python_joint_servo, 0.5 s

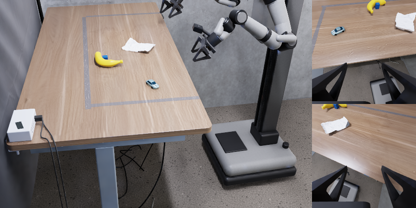R joints 11 34 17 -143 27 74 -18, 519 -241 83, 70 25 -67, 34 -94 0, 89. L joints 13 32 26 -142 24 75 -22, 511 306 80, 72 -15 -68, -20 -98 0, 89. Torso joints 704. Base. Camera 989 1763 806, -17 -82 -55, -98 20 0
right.servo_j([0.187, 0.599, 0.298, -2.499, 0.476, 1.289, -0.313])
right.gripper.move(0.089)
left.servo_j([0.233, 0.565, 0.457, -2.472, 0.414, 1.316, -0.392])
left.gripper.move(0.089)
torso.move(0.704)
base.move(0.000, 0.000, 0.000)

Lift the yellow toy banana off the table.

base.move(0.025, -0.003, 0.000)
